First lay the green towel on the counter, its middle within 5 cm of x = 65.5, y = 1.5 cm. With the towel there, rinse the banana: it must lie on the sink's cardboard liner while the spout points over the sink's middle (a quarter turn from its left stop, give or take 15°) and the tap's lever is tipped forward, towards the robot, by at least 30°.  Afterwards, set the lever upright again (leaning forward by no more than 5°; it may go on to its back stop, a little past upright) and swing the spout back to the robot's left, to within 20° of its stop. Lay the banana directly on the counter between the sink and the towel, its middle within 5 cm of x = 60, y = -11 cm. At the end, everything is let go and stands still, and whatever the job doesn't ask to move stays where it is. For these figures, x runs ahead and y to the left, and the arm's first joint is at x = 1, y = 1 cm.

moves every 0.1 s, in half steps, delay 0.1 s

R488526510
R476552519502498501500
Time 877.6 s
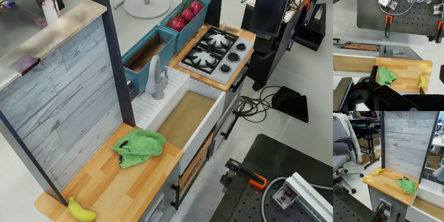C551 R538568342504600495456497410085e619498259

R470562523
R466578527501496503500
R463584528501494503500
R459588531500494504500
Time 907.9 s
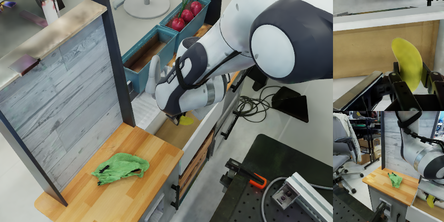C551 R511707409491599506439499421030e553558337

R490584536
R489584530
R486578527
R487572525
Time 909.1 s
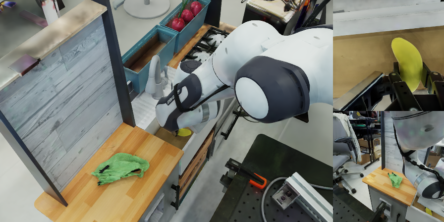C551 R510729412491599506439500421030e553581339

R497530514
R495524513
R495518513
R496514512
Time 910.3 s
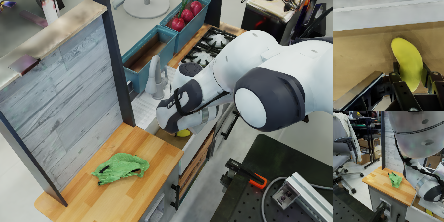C551 R509733415491599507440500420030e554587339

R502502496
R502502496
R502502496
R502502496
R502502496
R502502496
R502502496
R502502496
R502502496
R502502496
R502502496
R502502496
hold
R502502496498500499526
R502502496498500499526
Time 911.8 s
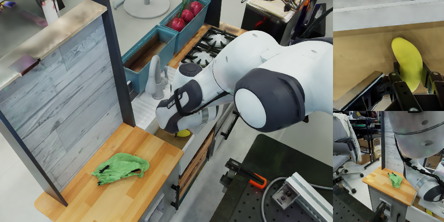C551 R509733415491599507439500420030e554587339

R502502496498500499526
R499496502500500500518
R501492507500500500510
R500490509
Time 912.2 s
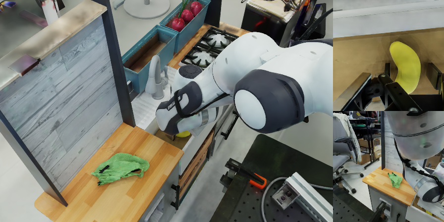C551 R509734413491599506439499420054e554588339

R500490509
R500490509
R500490509
R499492506
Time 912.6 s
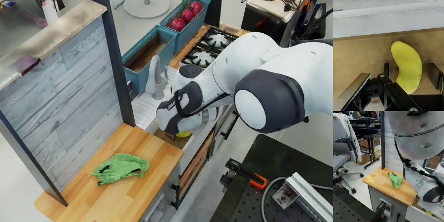C551 R509734414491599506439500421056e554588339

R499494502
R499494497
R499496497
R500462496
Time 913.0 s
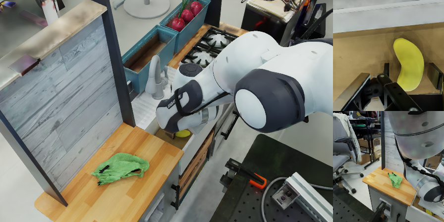C551 R509733415491599506439500421056e554587339

R500426496
R503382495
R506348489
R509328482499506497500
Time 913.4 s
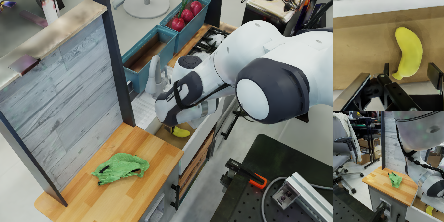C551 R508725417490599508439500421056e554580339

R514322473499514497500
R517324468501528498500
R516328465502542501500
R516332465504550502500
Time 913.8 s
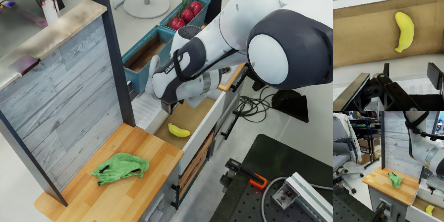C551 R507700420491599510433501426056e554559337

R515334467505556503500
R510342472505558503500
R503352477504558505500
R492368485506558505500
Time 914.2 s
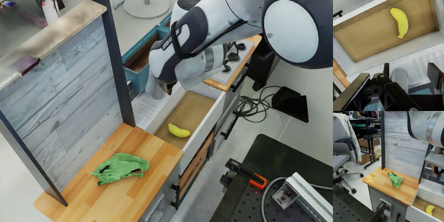C551 R507676420493599516416503446056e552541328

R485380494506556505500
R458398516508556506500
R432412539508556506500
R416446553508552506500
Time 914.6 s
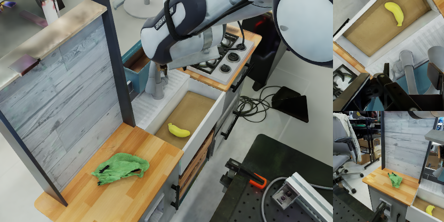C551 R505657421496598521404502472056e550531319

R405476566509548505500
R418504563508536502500
R433550555507522499500
R447582545507512499500
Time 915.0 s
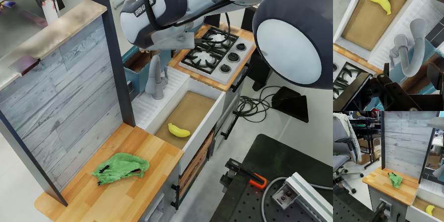C551 R495649427499597523400500495056e545535317

R469602533504504500500
R485608524504498502500
R512580520504488505500
R528550515504480505500
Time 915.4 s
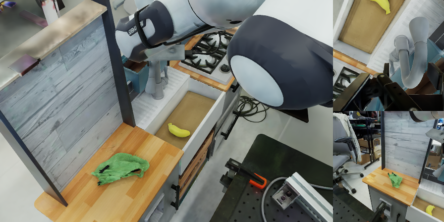C551 R493661429502597524400503499056e542544321

R528526510503480506500
R532512508502476505500
R526504502501474507500
R525500500501472507500
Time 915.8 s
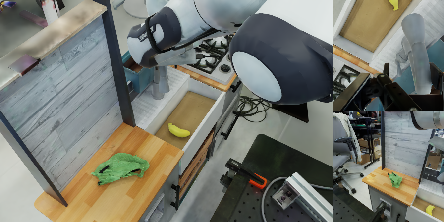C551 R500666433501597525400503491056e544546324

R522498498501474507500
R517498498501476507500
R511498497501478507500
R506498497502480505500
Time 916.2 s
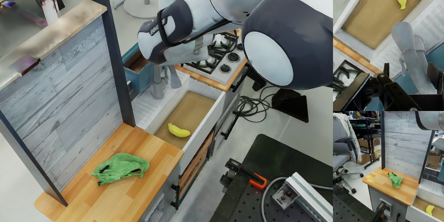C551 R505666434498597525402502481056e547544326

R505498498502482505500
R507498499502482505500
R505498498502484505500
R501498498502488505500
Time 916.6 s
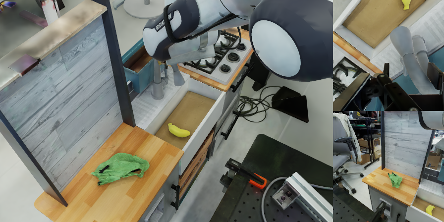C551 R507666435496597524403502475056e550543328

R496498495502490505500
R492498494502492505500
R490498493503494506500
R490498493504494505500
